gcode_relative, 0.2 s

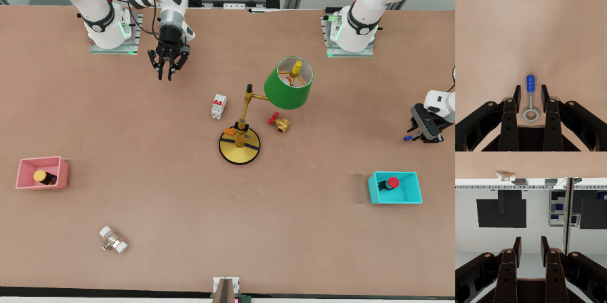R 328 -216 213, 99 -6 -12, 6 100 0, 29. L 455 696 41, 1 -6 -100, -95 -31 0, 34. Camera 889 6 1027, -34 -1 -94, -1 100 0

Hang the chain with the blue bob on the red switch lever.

T1 G91 G1 X0.0 Y0.0 Z0.0 A0.0 B0.0 C0.0 S29.2
T2 G91 G1 X0.5 Y-0.5 Z-7.3 A0.0 B0.0 C0.0 S34.3
